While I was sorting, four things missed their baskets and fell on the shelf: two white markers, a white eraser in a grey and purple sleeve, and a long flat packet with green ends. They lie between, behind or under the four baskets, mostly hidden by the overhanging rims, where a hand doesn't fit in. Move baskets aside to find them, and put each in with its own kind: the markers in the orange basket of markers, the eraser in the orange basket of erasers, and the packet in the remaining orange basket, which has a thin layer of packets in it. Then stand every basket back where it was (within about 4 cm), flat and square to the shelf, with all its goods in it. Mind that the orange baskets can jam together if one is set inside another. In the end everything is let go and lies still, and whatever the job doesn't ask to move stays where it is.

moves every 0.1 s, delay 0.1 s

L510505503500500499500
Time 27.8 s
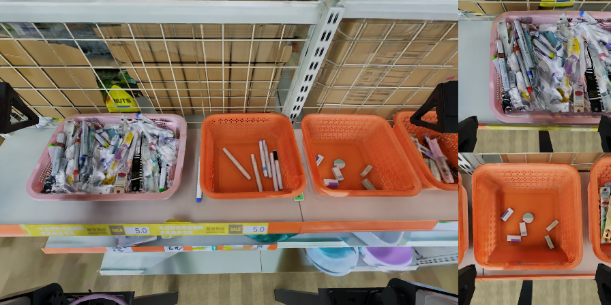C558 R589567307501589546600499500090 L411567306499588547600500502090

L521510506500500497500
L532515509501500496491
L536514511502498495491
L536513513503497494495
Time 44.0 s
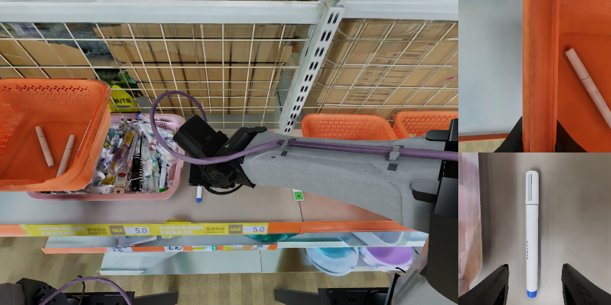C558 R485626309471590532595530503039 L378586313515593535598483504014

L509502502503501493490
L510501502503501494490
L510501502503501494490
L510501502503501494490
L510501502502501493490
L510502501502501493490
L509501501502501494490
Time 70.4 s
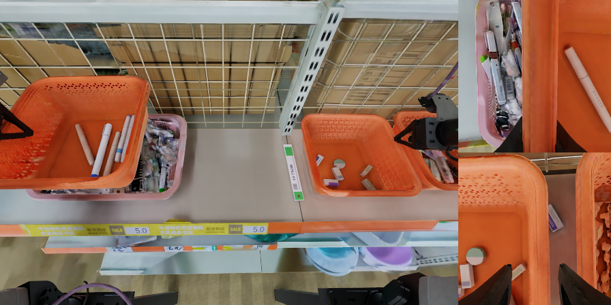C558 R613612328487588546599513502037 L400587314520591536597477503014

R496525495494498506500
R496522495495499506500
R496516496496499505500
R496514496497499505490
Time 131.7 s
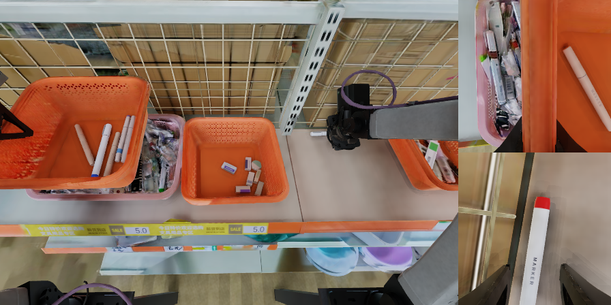C558 R589637353532579552520548415036 L400587314520591536597477503014

R499505506500500500487
R499506507500500500493
R498506506
R498508504
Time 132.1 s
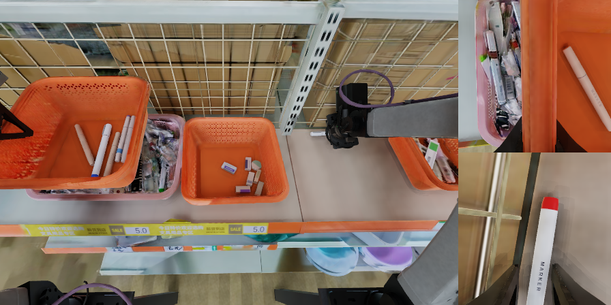C558 R589638356533578553520549415024 L400587314520591536597477503014

R498508501499500500492
R498508497498500500492
R498507495
R498506495
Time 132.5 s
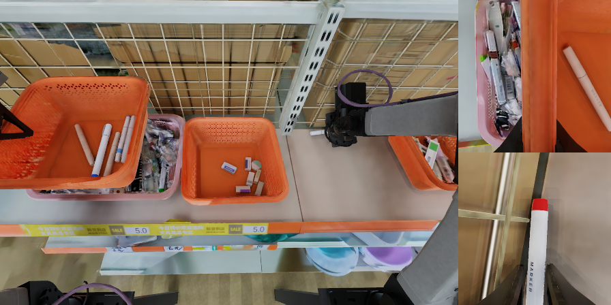C558 R589638357533578554520550416016 L400587314520591536597477503014

R498506495
R498506495
R498506495498499500483
R499506495498500500483
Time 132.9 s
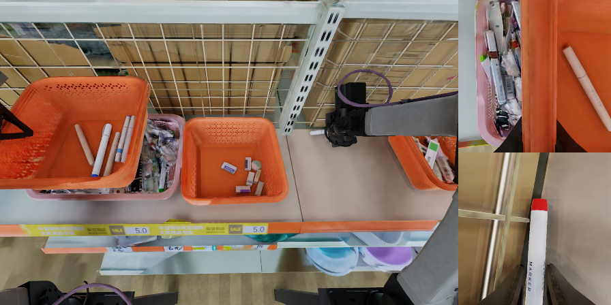C558 R589638357533578554520550416015 L400587314520591536597477503014

R499506495498500500487
R499506495498500500487
R499506495498500500487
R500503493
R501500492
R501501492
R500501492
R500501492
R500501492
R500501492
R500501492
R500501492
R500501492
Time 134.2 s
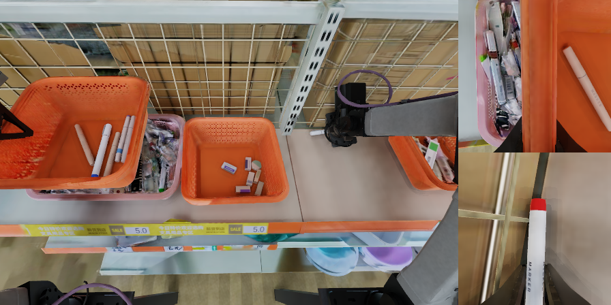C558 R589638357533577554520551416013 L400587314520591536597477503014

R499500493
R500500494
R500500496
R500500496
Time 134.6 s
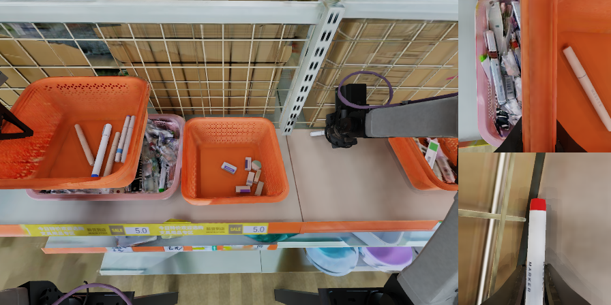C558 R589638356533578554520550416013 L400587314520591536597477503014

R500500496
R500500496
R500500496
R500500497
R500500496
R500500497
R500500497
R500500498
R500500498
R500500498
R500500498
R500500498
R500500498
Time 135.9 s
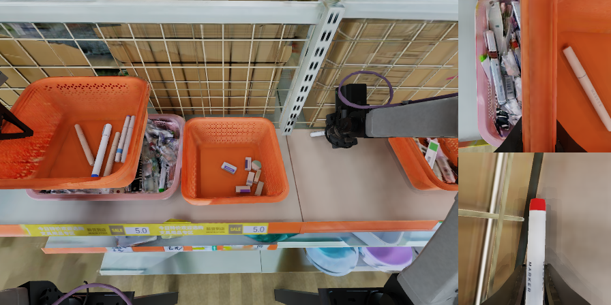C558 R589638356533578553520550415013 L400587314520591536597477503014

hold
hold
hold
hold
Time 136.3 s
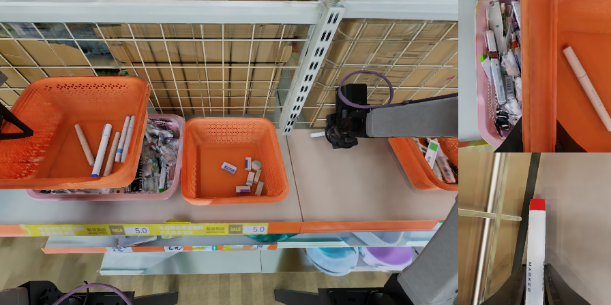C558 R589638355533578553520549415013 L400587314520591536597477503014

hold
R499494497
R499488493
R495475487500497500490
R492463485502495500490
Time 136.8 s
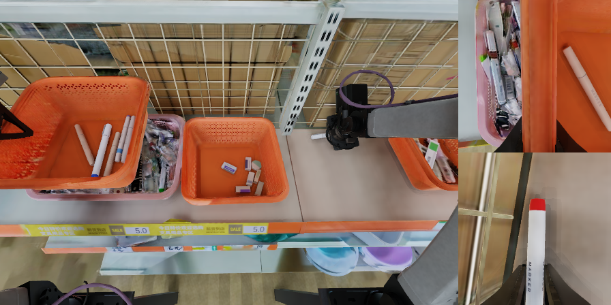C558 R589638351533581549520544413013 L400587314520591536597477503014

R490458492505495500490
R485453497507492500490 L507500500
R481454497506489500490 L514500500
R478455493505487500490 L519500500
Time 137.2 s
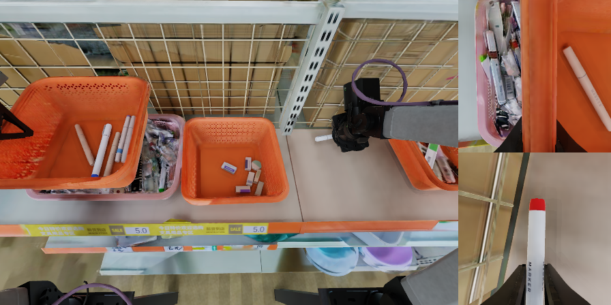C558 R587628345530581550525544414013 L400587314521591536597477503014

R482462497505490500490 L516500499
R481462497505489500490 L520498499501497501490
R481462496505488500490 L526498500502496501490
R478456494505487500490 L535498501502496502490
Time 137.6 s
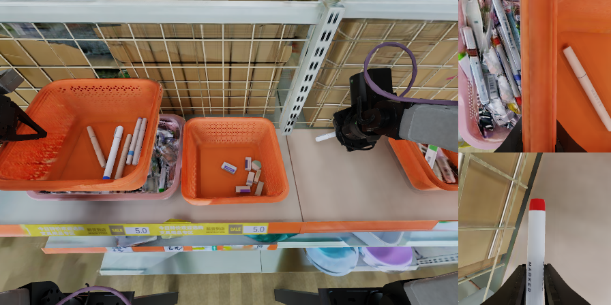C558 R581618340523582552536542417013 L409588313523591534597476501014

R481459498507489500490 L527497502502496501490
R479458498506489500490 L525497504502495502490
R477457499506488500490 L525499506502494502490
R474451499506486500490 L531499506502494502490
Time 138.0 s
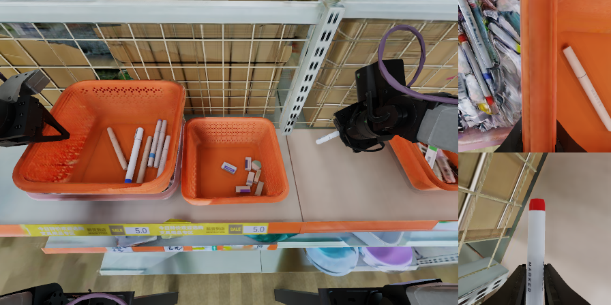C558 R576611335518583552544541420013 L419587312523592533597476499014

R478453504509489501490 L524498505503494501490
R477452504509488501490 L523496506504493502490
R473454502508487501490 L525496507504493502490
R467450501507485501490 L531496509504494502490
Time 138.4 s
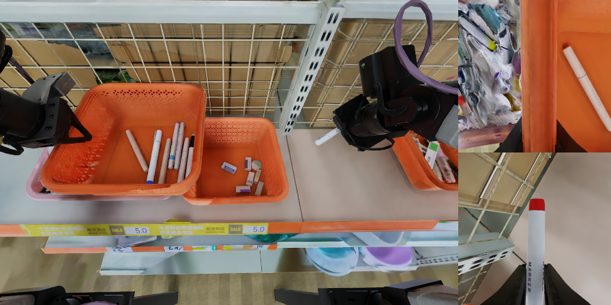C558 R570602331512584553554540426013 L430588312523592531597476500014

R473455505508488502490 L524496509504495501490
R472455504508488502490 L522496510505493501490
R470457502507487502490 L525496511505493502490
R463453501507484502490 L531496513506494502490
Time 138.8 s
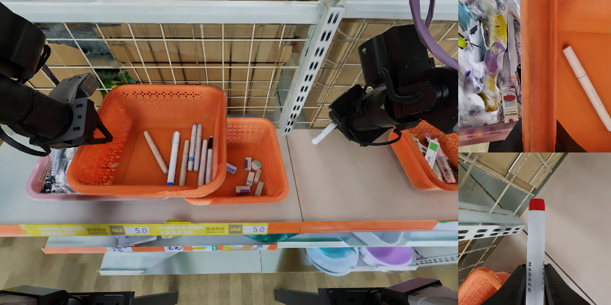C558 R560593328504585553565538435013 L442588311522593531597477500014

R470457504508487503490 L526496513506494501490
R470457503508487503490 L518496515506493501490
R468458501507487502490 L514495517506493501490
R462453500508485502490 L515494518507494501490
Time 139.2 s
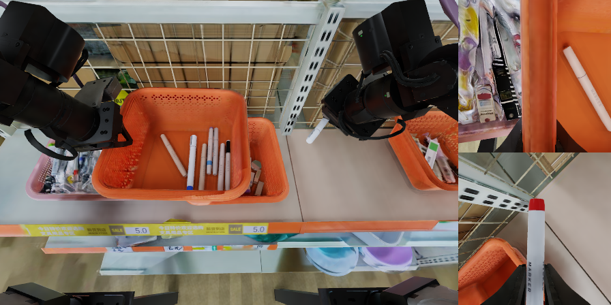C558 R553586325497585553573538443013 L450589310521593530597478500014

R468459504508488503490 L514492518507495500490
R469465503506488503490 L508489519508495500490
R466468502504487502490 L502488520509495500490
R458464501504484502490 L501488519509496500490
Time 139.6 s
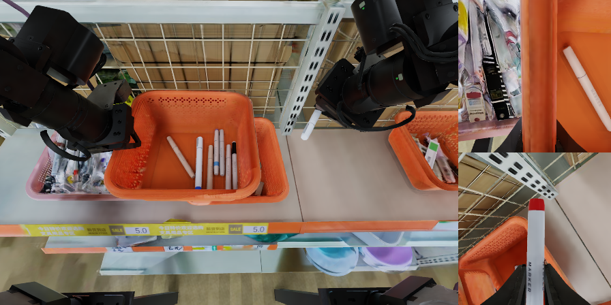C558 R543576322489584553581538456013 L453590310520594529598478502014

R465469504505487503490 L501489518509496500490
R465473503505488503490 L501489518509497500490
R461477502504487503490 L501489518509497500490
R452475502505485503490 L501489518508497500490
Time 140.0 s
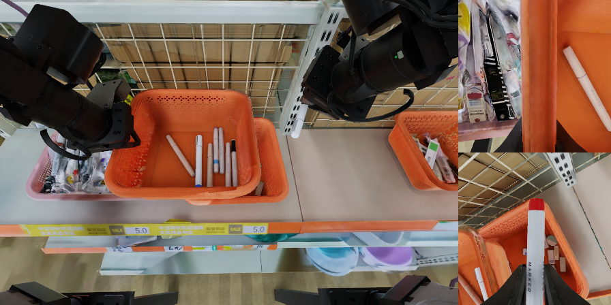C558 R533570320482585549587537467013 L453590310520594529598478503014

R462478505506489504490 L501489517508497500490
R462482505506489504490 L501489517508497500490
R458484505505489504490 L501490517508497500490
R448483506505487504490 L501490517508497500490
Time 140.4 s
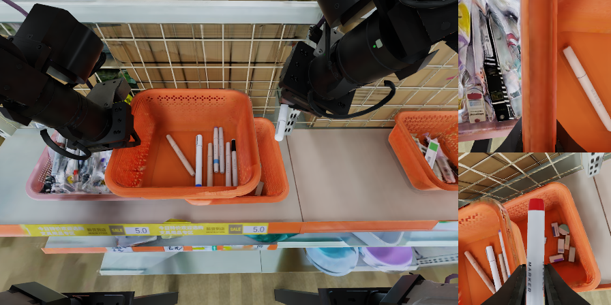C558 R523568317477586546591536479013 L453589310520594529598478503014

R455484507505489505490 L501490517508497500490
R457487507505490505490 L501490517508497500490
R455487505505489505490 L501490517508497500490
R446487505506487505490 L502490516508498500490
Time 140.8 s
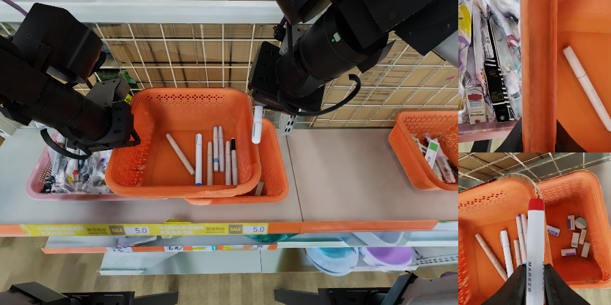C558 R511567316472587542593535489013 L453589311519593531598479504014

R455488506505489506490 L502493512506499500490
R461500507505493506490 L501496507504499500490
R465510507505495506490 L500498503
R467510509506496506490 L500499502
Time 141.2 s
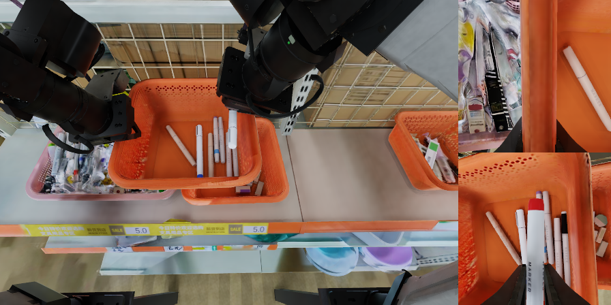C558 R502569315469587538594535498013 L453587314519592535598478504014

R465518511506498507490 L501499502
R465520514507499508490 L501499502
R468520516508500508490 L501499502
R467519516508501509490 L501499502
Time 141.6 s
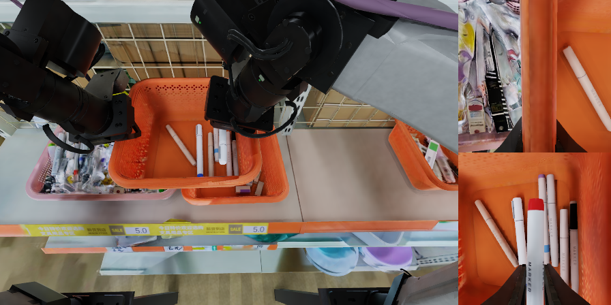C558 R497580313470589534595532501013 L453587314519592536598478504014

R467515518509502510490 L500499502
R468513518509503510490
R470508519509503510490
R472505519508503509490
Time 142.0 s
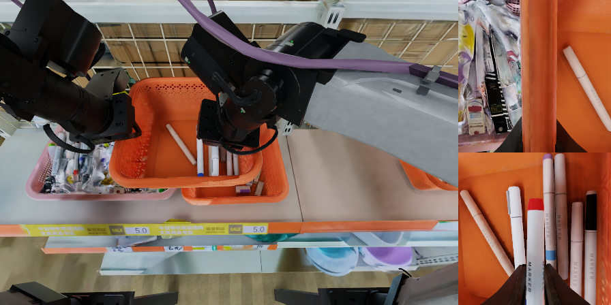C558 R493589312469589534595532503013 L454587314519591536598478504014

R474503518508503509490
R476503516508503508490
R478502515507503508490
R479500515507503508490
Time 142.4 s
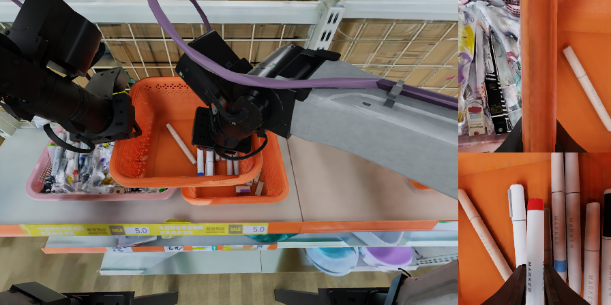C558 R490594313468588535594533503013 L454587314519591537598478504014

R480499516507503508490
R481498515506503507490
R480498514506503507490
R480499514506503507490
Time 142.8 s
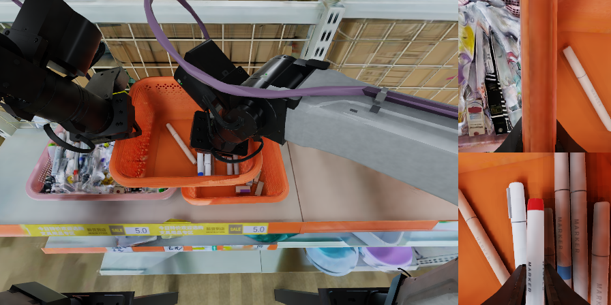C558 R489596314468588536594534503013 L454587314519591537598478504014

R481497513506503507490
R483495513506503507490
R484494514506503507490
R485493513506503507490
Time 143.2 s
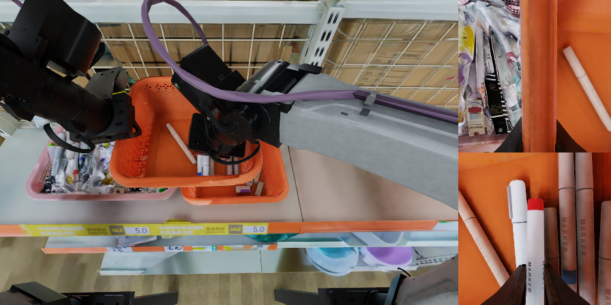C558 R488597314467587536594534503013 L454587314519591537598478504014

R485493513506502507490
R485493513506502507490
R485492513506502507490
R485492513506503507490
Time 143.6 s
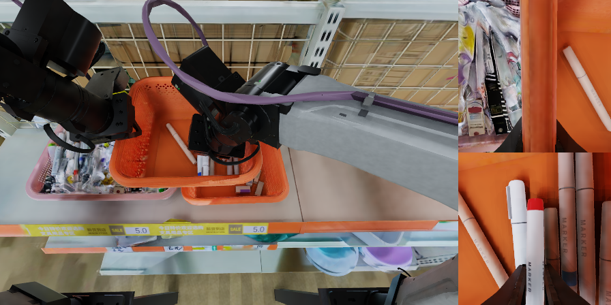C558 R488598314467587536594534503013 L454587314519591537598478504014

R485491513506502507490
R485492513506502507490
R485492513506502507490
R485491513506502507490
R486491513505503506490
R500500500500500500490
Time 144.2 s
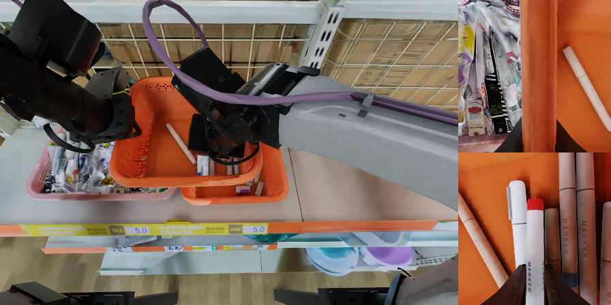C558 R488598314467587537594534503013 L454587314519591537598478504014

hold
hold
R495496504502500503490
R495495505502500503490
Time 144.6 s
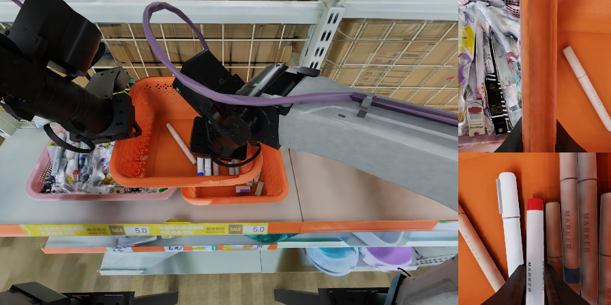C558 R489599313469589535595532502013 L454587314519591537598478504014

R495495505502500503490
R494495504502500503514
R494495504502500503514
R494495504502500503512
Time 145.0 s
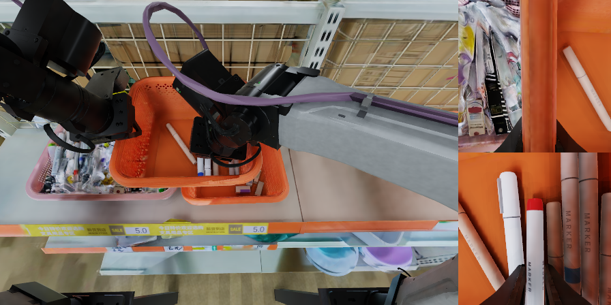C558 R488599312467588535594534503024 L454587314519591537598478503014

R497496504
R497496505
R498497504
R498497504
R498497504
R500488504
R501479504
R506459505
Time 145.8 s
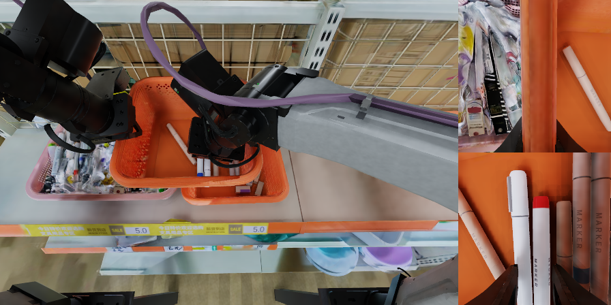C558 R488598312468588534594533503025 L454587314519591537598478503014

R509441507503501502500
R513427510503501503500
R517424508503501502500
R525434506
